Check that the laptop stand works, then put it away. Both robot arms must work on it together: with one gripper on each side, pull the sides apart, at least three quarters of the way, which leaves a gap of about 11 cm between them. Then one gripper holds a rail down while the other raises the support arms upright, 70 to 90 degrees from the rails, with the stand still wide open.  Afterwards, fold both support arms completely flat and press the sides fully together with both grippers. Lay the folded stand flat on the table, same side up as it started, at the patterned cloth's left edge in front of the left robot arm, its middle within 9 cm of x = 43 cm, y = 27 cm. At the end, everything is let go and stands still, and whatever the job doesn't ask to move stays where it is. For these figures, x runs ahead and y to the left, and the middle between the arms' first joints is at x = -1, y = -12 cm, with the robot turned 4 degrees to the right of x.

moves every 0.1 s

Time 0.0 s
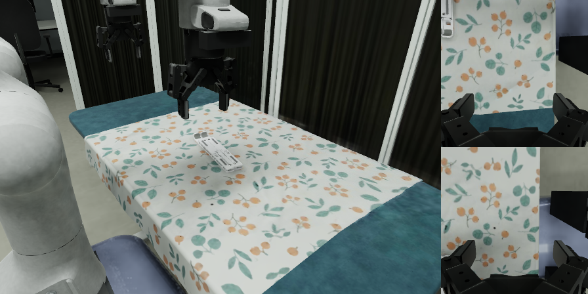C528 R492560395498600496419496442085e396473332 L425557502501600502416502446085e326472435

L510510501500492498460
L519521502499484497460
L528532503498478495460
L532541503497475496468
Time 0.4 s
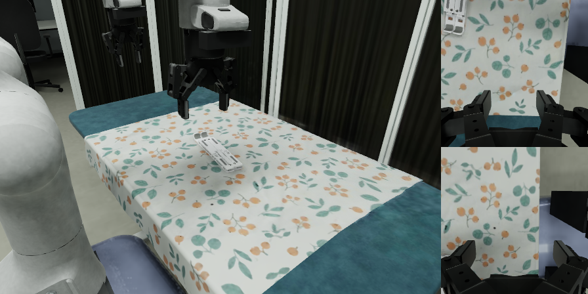C528 R492560395498600496419496442085e396473332 L429560503505600503424506435045e329471436

L534546505496473496484
L534547506496472496493
L534546506496472496500
L533544506496472496500
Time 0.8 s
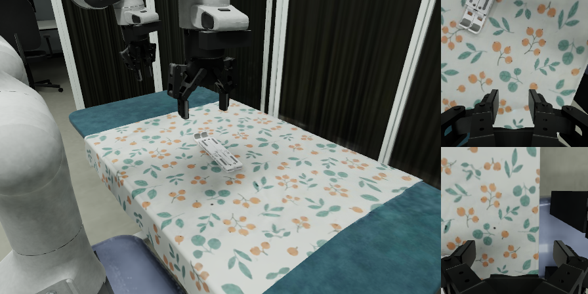C528 R492560395498600496419496442085e396473332 L438570504509600503442508419034e338468440

L533543506496472495500
L533543506496472495500
L532543506497472495500
L532543506497473495500
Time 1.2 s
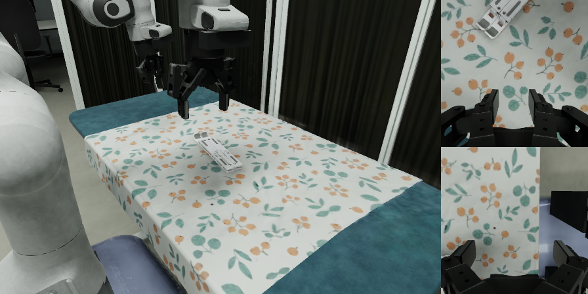C528 R492560395498600496419496442085e396473332 L447581505514599504466509406034e350465447

L533543506496473495500
L533543506496472495500
L534543507496472495500
L535543508496472495500
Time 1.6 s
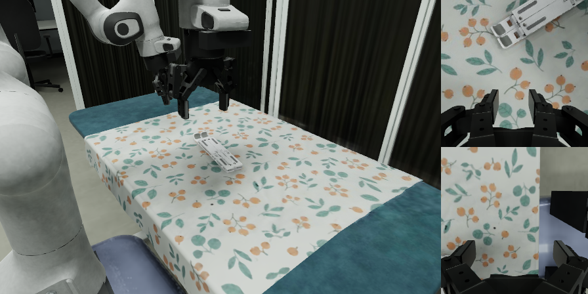C528 R492560395498600496419496442085e396473332 L455591506518598507493508401034e362465454

L536544509496473495500
L535545511496473495500
L533544511497475495500
L530541511497477495500
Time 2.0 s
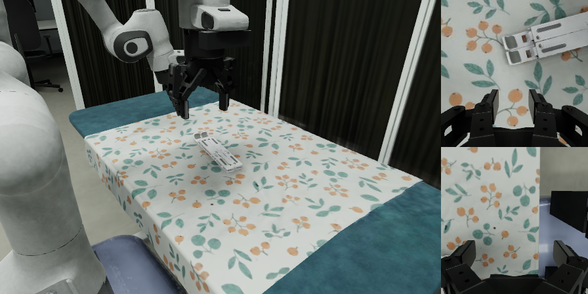C528 R492560395498600496419496442085e396473332 L465603508522597510524505403034e375468465

L525536509497481496500
L521530509498485497500
L518525508499489498500
L516521506499492498500
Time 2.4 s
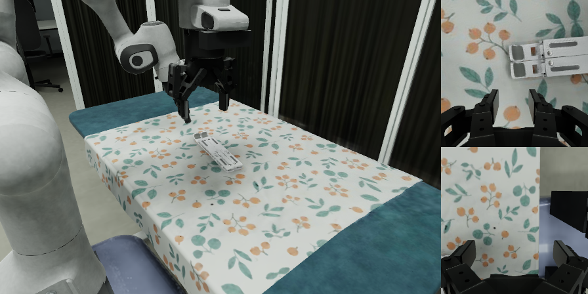C528 R492560395498600496419496442085e396473332 L470611511523596512538502408034e384472472

L514518505499494499500
L512516504500495499500
L510515504500496499500
L510515504500496499500
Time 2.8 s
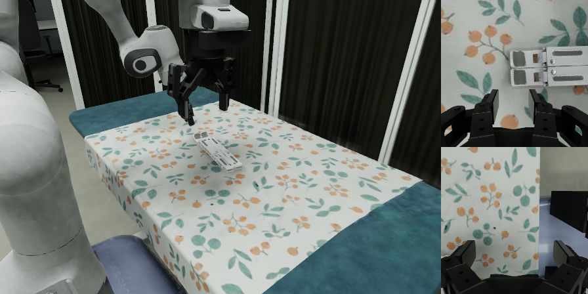C528 R492560395498600496419496442085e396473332 L472614511524596512542501409034e387473474

L509515503500496499500
L509514503500496499500
L507512503
L506510502
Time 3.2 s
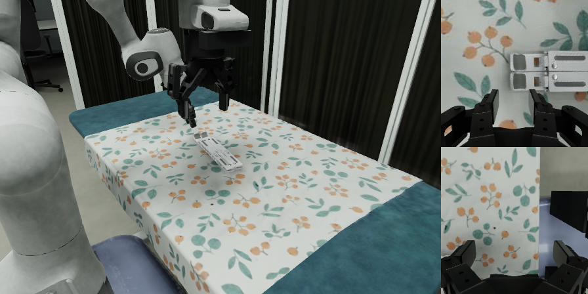C528 R492560395498600496419496442085e396473332 L474616512524596513545500411034e390475474

L505508502
L504507502
L504507501
L503507501
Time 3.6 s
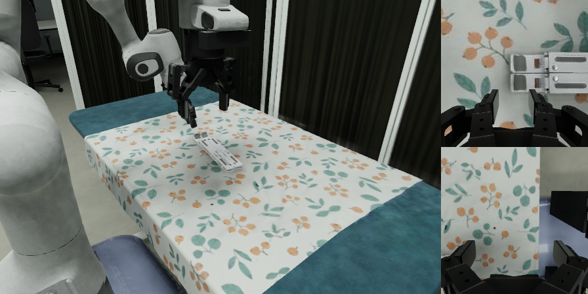C528 R492560395498600496419496442085e396473332 L474616512524596513546501411034e391475475

L503507501
L502505501
L502503501
hold
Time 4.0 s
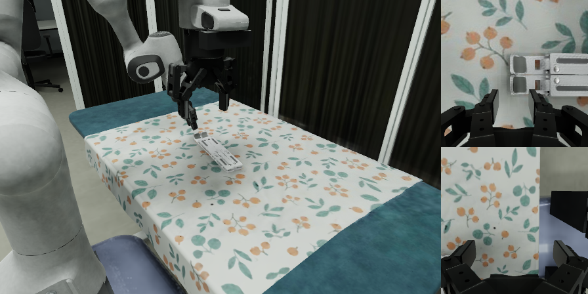C528 R492560395498600496419496442085e396473332 L475618512524596513546501411034e392476475

hold
L499498500
L499498499
L498498499
L498498499
L498498499
L498498499
L498498499
L498498499
L500505500
L502512501
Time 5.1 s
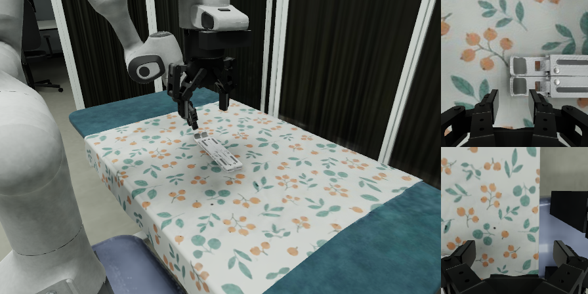C528 R492560395498600496419496442085e396473332 L475618513524596513546501411034e393477475

L504517502
L505522502
L506524502
L508523503
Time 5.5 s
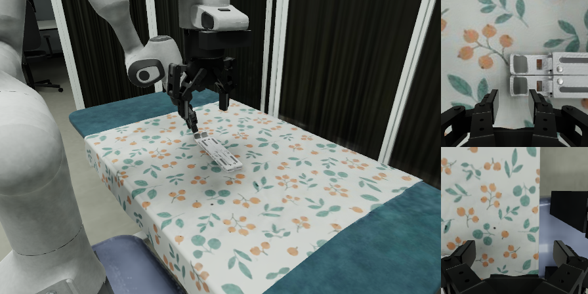C528 R492560395498600496419496442085e396473332 L475622512524596513546501411034e395478476

L508520504
L509516504
L508512504
L507509504
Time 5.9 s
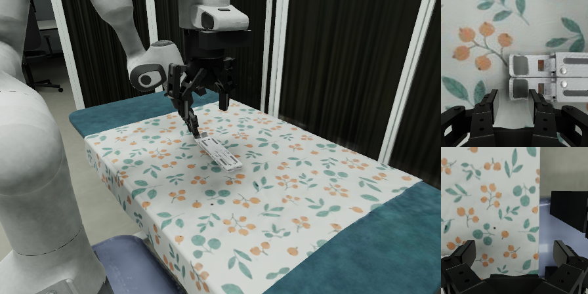C528 R492560395498600496419496442085e396473332 L476625513524596513546501411034e398480477

L506506503
L505506503
L505506502
L504506502
L504505502500500500466
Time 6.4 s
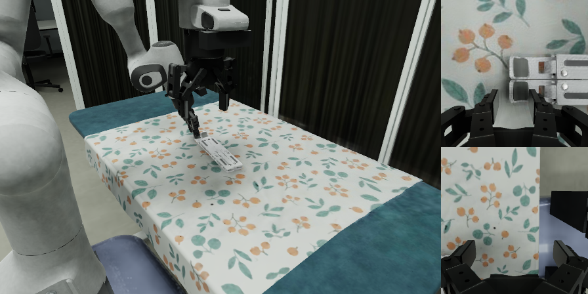C528 R492560395498600496419496442085e396473332 L476625513524596513546501411034e398481477

L503505502500500500466
L502503501500500500469
L501501500500500500485
L501494499500501500492
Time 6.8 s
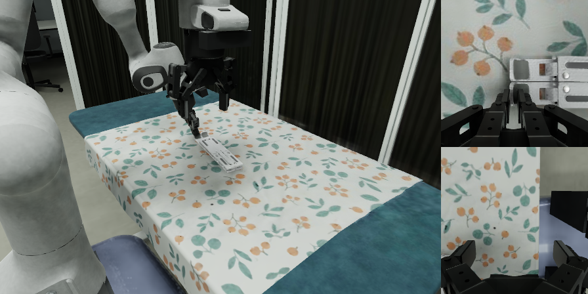C528 R492560395498600496419496442085e396473332 L477626514524596513546501411008e400482478

L501488497500502500492
L504487494500505500492
L507486490500508500492
R504506513501497502460 L509487487500512501492
R509512526503495503460 L509488486500515501492
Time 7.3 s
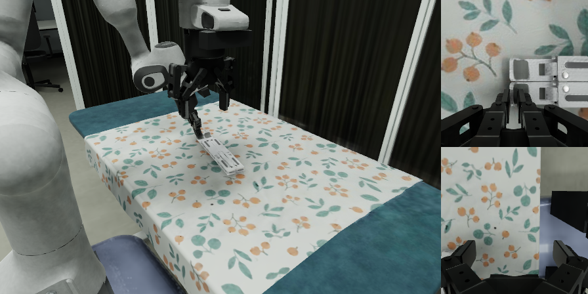C528 R492560395498600496419496442084e396473332 L480625511526596512542500409008e400482478

R511516535503493505460 L506489489500515501492
R512522544503491507465 L506490489500516501492
R514525550503491509480 L507491489500517501492
R516527553504490509489 L509492488500518502492
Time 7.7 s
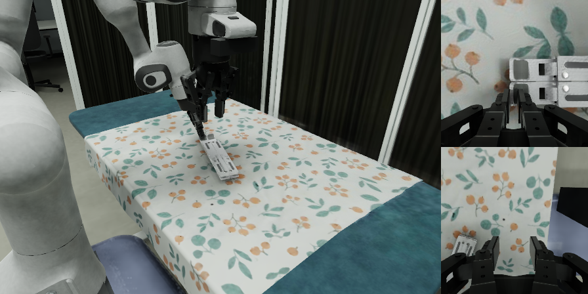C528 R496564405496600500424497435034e404469336 L483624506528596508528500404008e398482480

R513522543503492508500 L508493491500514502492
R513522542503492508500 L509494491500514501492
R513522543503492509500 L510495490500516501492
R514522548505491509500 L511496488500518501492
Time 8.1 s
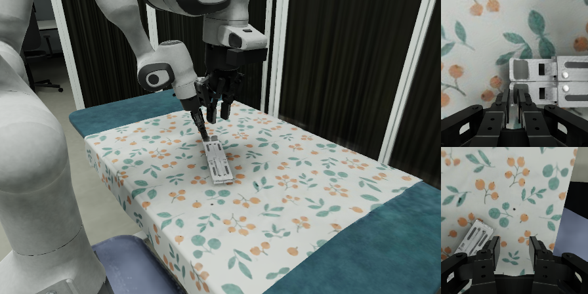C528 R499569414492600501429495430033e415466343 L486624503528596505517500401008e398482481

R511519540504493507500 L508496491500514501492
R512521541504493507500 L509496491500515501492
R512523543504492508500 L510496490500516501492
R513525547504491508500 L512495488500518501492
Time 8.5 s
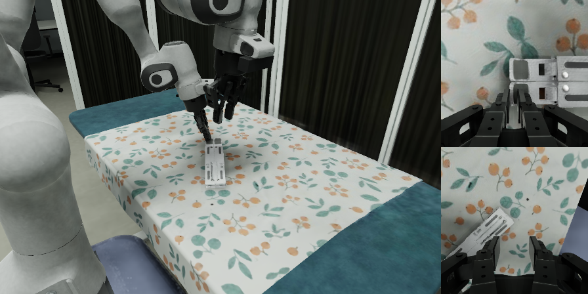C528 R502574426486599504435494424033e426465352 L490624499528596501502500400008e399483484

R512521539503493507500 L510495491500514501492
R513523541503493507500 L509495492500513501492
R513525543504493507500 L508495492500513501492
R513526548505492508500 L508495491500514501492
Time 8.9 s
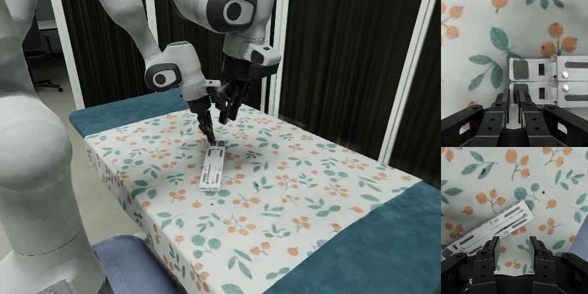C528 R505579436481598506441493419033e436466361 L493624495528596498492500400008e399485485

R511523540504493506500 L506495494500512501492
R511524541504493506500 L505495495500510501492
R511526544504492507500 L504495497500509501492
R511527548505491507500 L503495496500509501492
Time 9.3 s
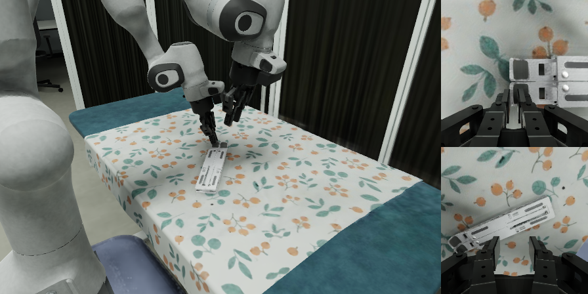C528 R508584444477597507446494416033e443468368 L495624494528596496485500401008e400486486

R508523541504493506500 L502494497500508501492
R507525542504493507500 L500494499500507501492
R507526544504492507500 L499494500500506501492
R507528548504491508500 L498494501500505501492
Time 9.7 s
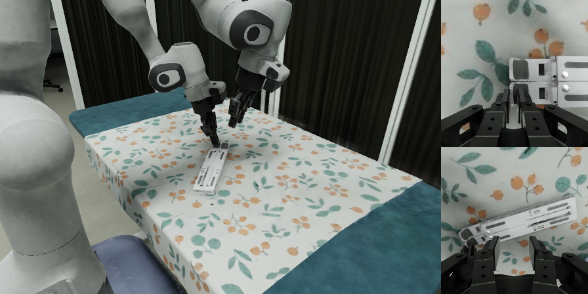C528 R511590456472596509454495411033e452473377 L496624493528596495482500402008e400486487

R505523540503493507500 L498494501500504501492
R504525541503492508500 L498496501500504501492
R504527543504492508500 L499499501500503501492
R503529547505491509500 L499502501
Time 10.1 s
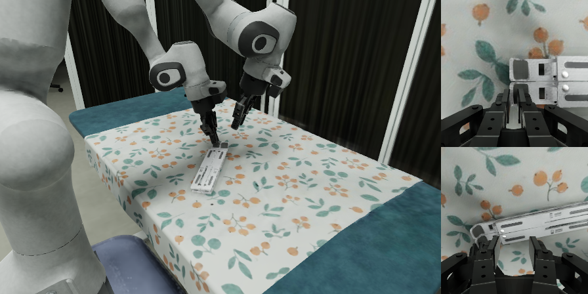C528 R513596466468594510461496408033e459480385 L496624493528596494479500402008e400486488

R503524539504493508500 L499502500
R501527539504492508500 L499504499
R500529540504492508500 L499504500
R499530542505491508500 L500504500
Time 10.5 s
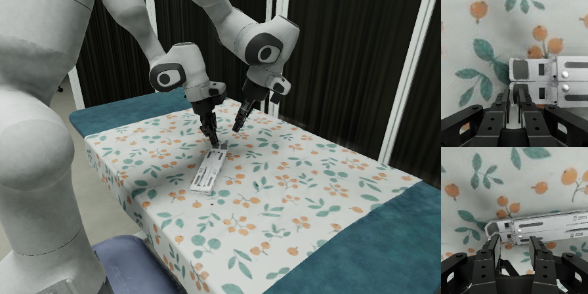C528 R514603476463592510468497405033e465488391 L495625493527596494479500402008e400487488

R498526537504493507500 L500504501
R495526532504494507500 L500503501
R493524526503496506500 L500503501
R491522522503496506500 L500502501
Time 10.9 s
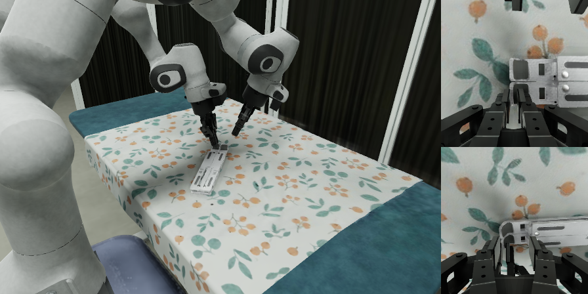C528 R513610483459591510473499404033e470495396 L496626493527596494479499402008e400487488

R490519519502497505500 L500502501
R491516517502497505500 L500502502
R492513516502498504500 L500502502
R492512514502498504500 L500502502
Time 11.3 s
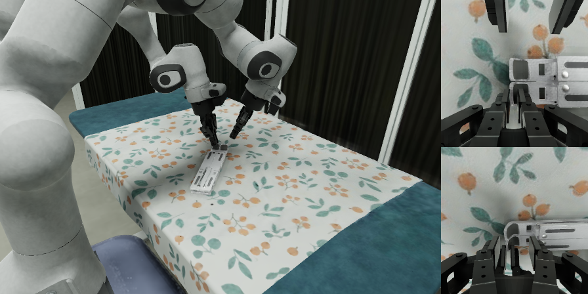C528 R512614486458590510475499403033e472498399 L495626493527596494479499402008e400487488

R492511514502498504500
R492512513502498504500
R493512513502498504500
R494510512502498504500
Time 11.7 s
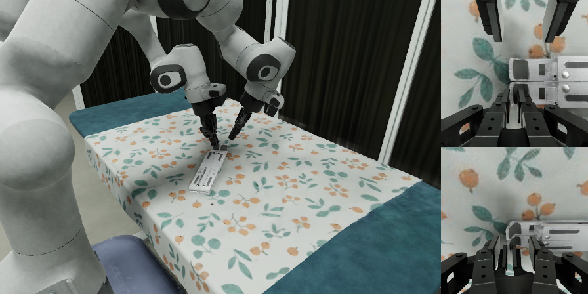C528 R511615487457590510476499403033e472500400 L496626493527596494478500402008e401487488

R495508510502499503500
R495506509501499503500
R495505508501499503500
R495505508501499503500
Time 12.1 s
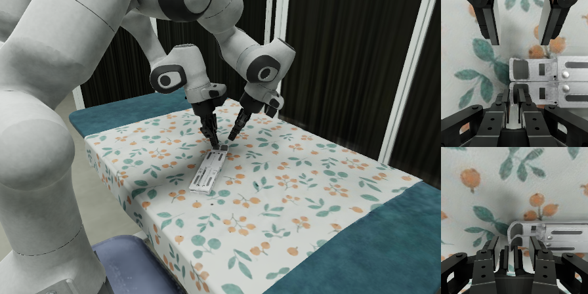C528 R511616488456589510477500403033e472501400 L496626493527596494478500402008e401487488

R495505507501500503500
R497505506
R498504504
R500503502
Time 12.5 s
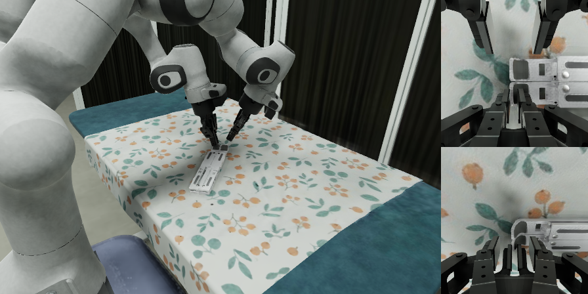C528 R509618490454588511477500403033e473502401 L496626493527596494478500402008e401487488

hold
hold
R501498499
R500498498
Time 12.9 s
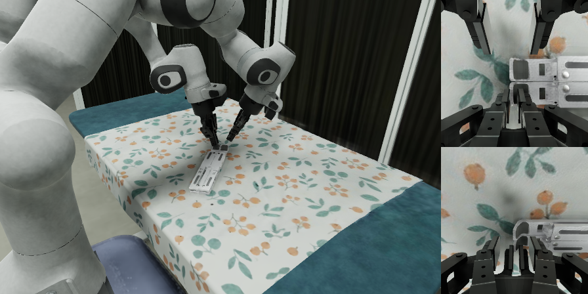C528 R510618490454588511477500403033e473503401 L496626493527596494478500402008e401487488

R500498498
R500499498
R500499498
R500499498
R499499498
R499499498
R499498499
R499498499
R495505499
R491512499
R489517499500499500500
R489521499
R491521501
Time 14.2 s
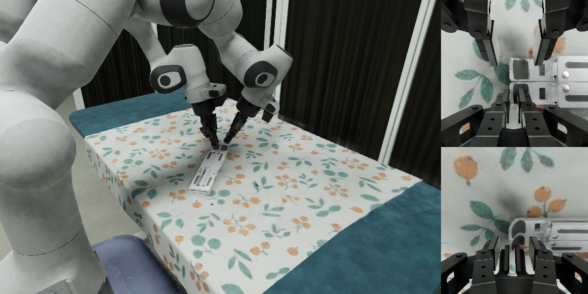C528 R507620490453588509478499402033e473503402 L496626493527596494478500402008e401487488

R494521502
R496518503
R498516504
R499512504
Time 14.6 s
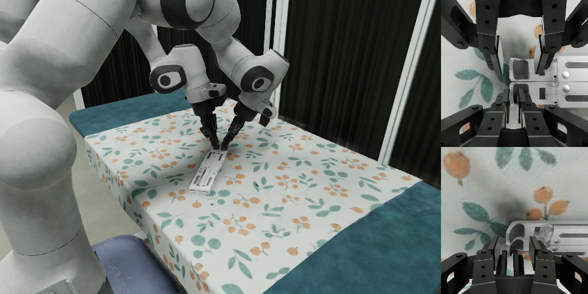C528 R505624489453588509478498402033e473504403 L496626493527596494478500402008e401487488

R500510504
R501508504
R501508503
R501508503
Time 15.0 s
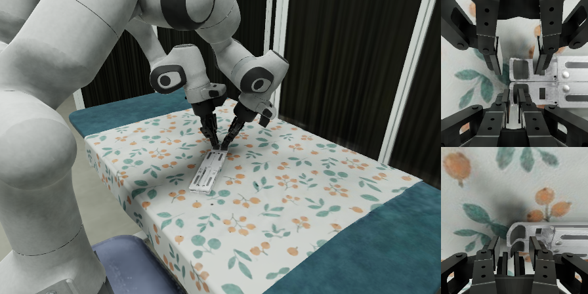C528 R505624490454588509478499402033e473504403 L496626493527596494478500402008e401487488

R500507503
R499505502501500500466
R499502502501500500466
R499499502501500500467
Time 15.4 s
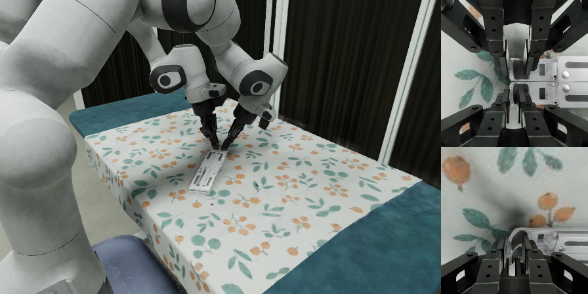C528 R505626490454588510478500402013e473505403 L496626493527596494478500402008e401487488

R499498501500500500482
R500488498500500500492 L498491500
R501479498500500500492 L497482500
R504477498500500500492 L494480501
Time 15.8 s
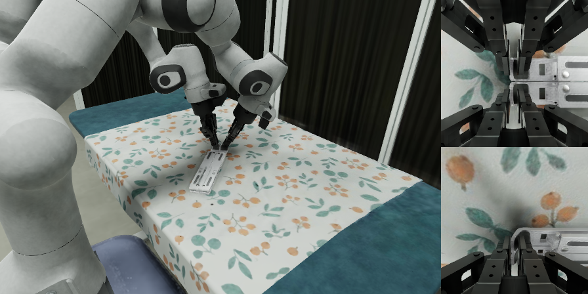C528 R505626491454588511478500403008e473505403 L496626493527596494478500402008e401487488

R507475496 L492478501
R511478494 L487481501
R514482492 L483485500
R519485490 L479488500
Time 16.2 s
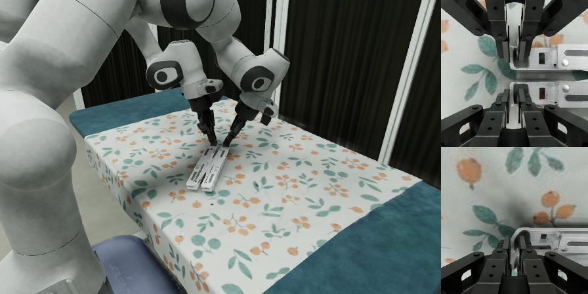C528 R507623491455589512477502403008e473504403 L494623494528596494478500402008e397485489

R523487490 L477490501
R526488491 L475491503
R527490492 L475492504
R523491494 L480493503
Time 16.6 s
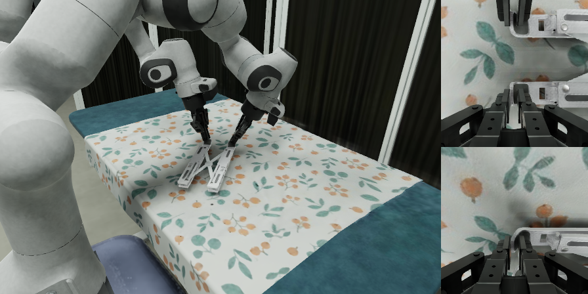C528 R512622489455588513477503403008e474504401 L488622495528596494477500403008e394483488

R521492494497499501492 L482494503
R519492495497499501492 L485494502
R519492495497499501492 L486494501
R518492495497499500492 L487494501
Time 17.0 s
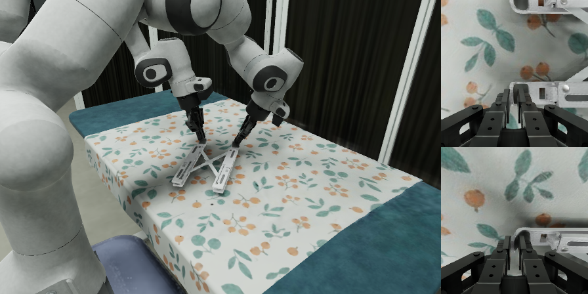C528 R515622488454588513477503403008e476506401 L484622496527596494478500403008e392481488

R519492494497499500492 L487494501
R519492494497499500492 L487494501
R518492494497499500492 L488494500
R515492495497499500492 L491494500
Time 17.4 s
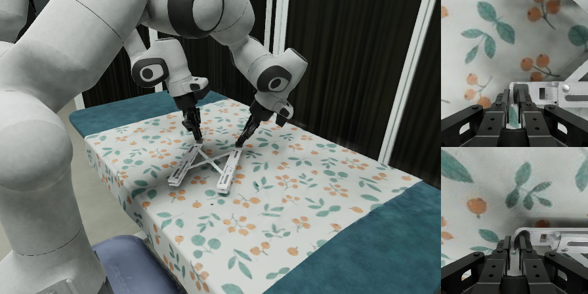C528 R518622488454588513477503403008e477507401 L481622497527596494478500403008e390481489

R512493495497499500492 L494494499
R510493496497499500492 L496494498
R509492496497499500492 L497494498
R508493496497499500492 L497494499
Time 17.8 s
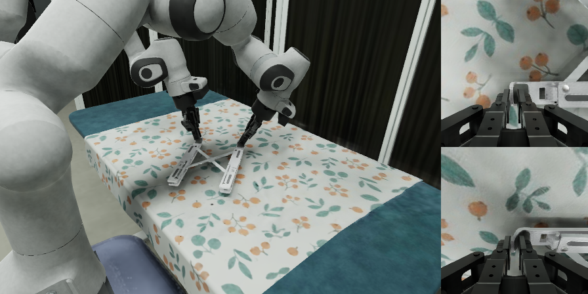C528 R520621487454588512478502402008e478508401 L480621496528596494478500402008e389480488

R506495497 L497495500
R503497498 L496497501
L496499501
R498501500 L498500501
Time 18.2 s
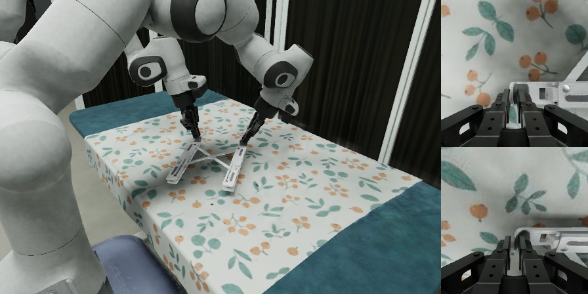C528 R521619487454588511478501402008e478509401 L480620496528596494479501402008e389479487

R498502500
R498502500
hold
L502500500
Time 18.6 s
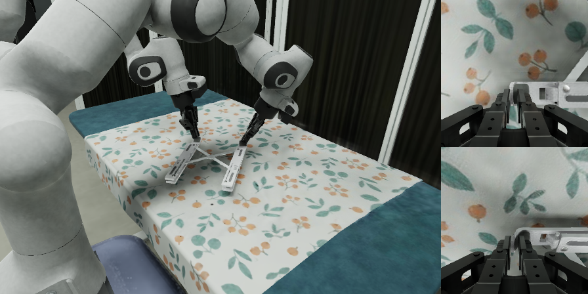C528 R521620486453588510478500402008e478509401 L479621496527596494478500402008e388479487

L502500500
L503499500
L503499500
L503499500
L503499500
L503499500
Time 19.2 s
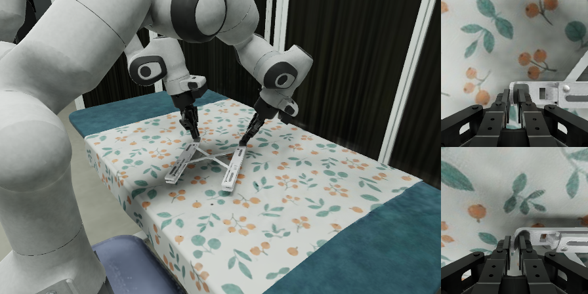C528 R521620487453588510478500402008e478509401 L479621497527596494478500402008e389479487

L503500500
L502500500
L502500500
L502500500
L502500500
R501504500 L502504500
R501508500 L502508500
R501512500 L502512500
R501516500 L502516500
R501517500 L503517500
R502517500 L503517500
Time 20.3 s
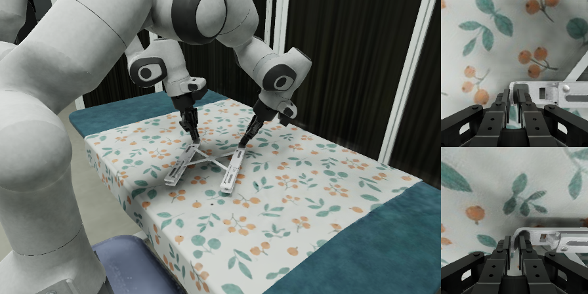C528 R520622487453588510478499402008e478510401 L478622496526596494478500402008e390480487

R502515500 L504515500
R503512501 L504513500
R503510501 L505511501500500498526
R503508501 L505509501501500498526
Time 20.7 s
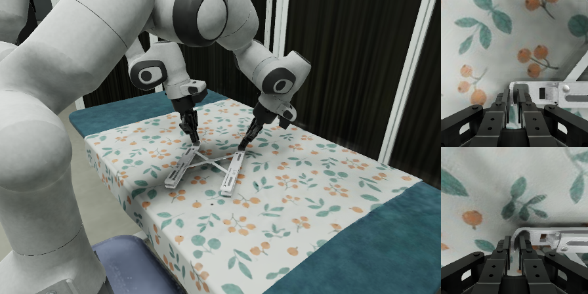C528 R520624486453588510478499403008e479511402 L478624496525597494478499402015e391481488

R503506501 L505507501501500498525
R502505501 L504507501501500498513
R502504501 L504507500
R501504500 L503507500
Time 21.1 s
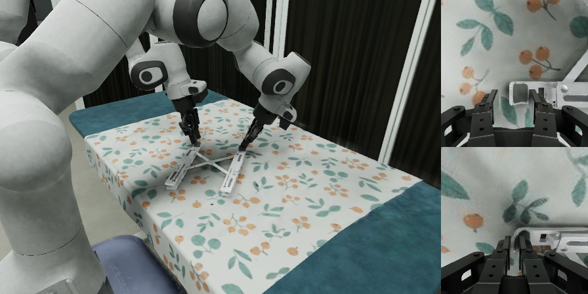C528 R521625487454588510477499403008e479511402 L479625497526596495478500402034e392481488

R501503500 L502507500
R501502500 L502506499
L501504499
hold
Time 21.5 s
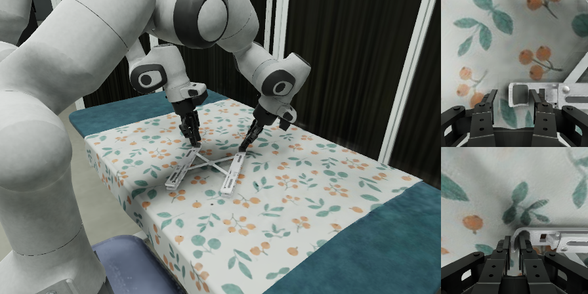C528 R521626487454588510478500403008e479511402 L479627496527596494478501402034e393482489

L501499500
L501489501
L500481501
L498471496500502501524
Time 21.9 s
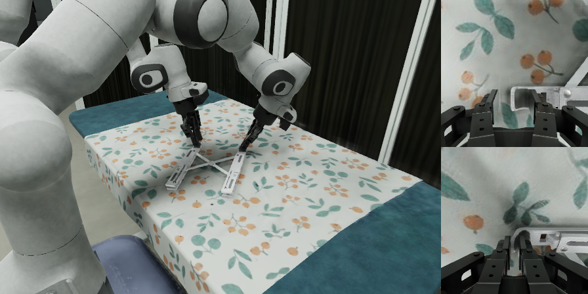C528 R521625487454588510478500402008e479511402 L481626496528596494478501402035e393482489

L494462491501504502524
L488460484504511504521
L483462480507518506508
L478470474509523507500
